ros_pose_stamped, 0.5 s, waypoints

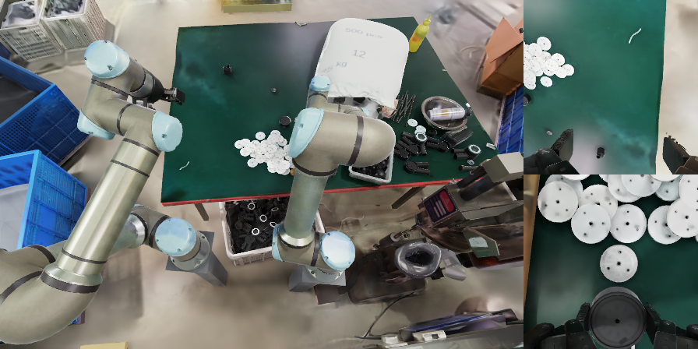R 571 -194 45, -1 0 -100, 75 66 0, 58. L 379 318 420, 48 -2 -88, 0 100 -2, 88. Camera -200 -31 1050, 47 3 -88, 8 -100 1
right_pose: {position: {x: 0.5708, y: -0.1939, z: 0.0453}, orientation: {x: -0.413, y: -0.911, z: 0.001, w: 0.004}}
right_gripper: {position: 0.0581}
left_pose: {position: {x: 0.3792, y: 0.3175, z: 0.4203}, orientation: {x: -0.003, y: 0.968, z: -0.009, w: 0.249}}
left_gripper: {position: 0.0876}

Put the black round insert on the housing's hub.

right_pose: {position: {x: 0.5043, y: -0.2395, z: 0.1253}, orientation: {x: -0.410, y: -0.912, z: 0.000, w: 0.003}}
right_gripper: {position: 0.0183}
